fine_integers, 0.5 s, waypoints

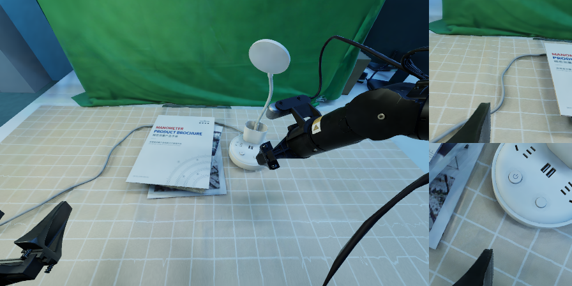R 355 -129 123, 43 21 -88, 44 -90 0, 99. L 181 307 167, 98 4 -21, 6 -100 8, 100. Camera 87 35 433, 69 -2 -73, 0 -100 3
35460,-12896,12337,-28659,-6571,-7339,9862,18128,30662,16698,24215,1488,19624,9980

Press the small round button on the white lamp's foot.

37102,-12155,10835,-28495,-6480,-7655,4319,18128,30661,16698,24214,1489,19623,9980
